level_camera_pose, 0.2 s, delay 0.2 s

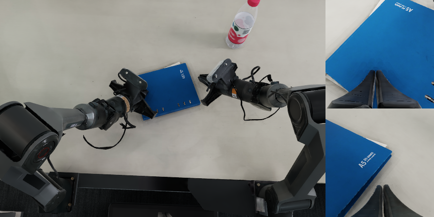R 139 835 378, -64 59 50, 62 1 78, 0. L -48 825 323, 43 73 54, 78 0 -62, 0. Camera 865, 1 95 31, 100 -1 0
R535709345436559550562501578000 L488706331543573554578500438000

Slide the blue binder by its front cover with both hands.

R534712344436559550562502578000 L489710330542573553578500438000
